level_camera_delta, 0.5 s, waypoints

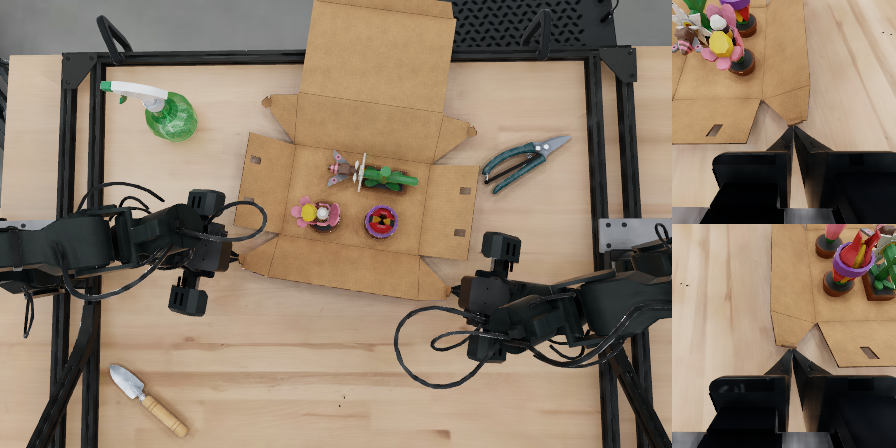R 176 790 -34, -57 82 9, 17 0 99, 0. L -188 791 21, 56 82 -9, -15 -1 -99, 0. Camera 847, -2 100 9, 100 2 0

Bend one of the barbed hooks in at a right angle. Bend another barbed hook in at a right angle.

R494499500499500501500 L507498501499500501500
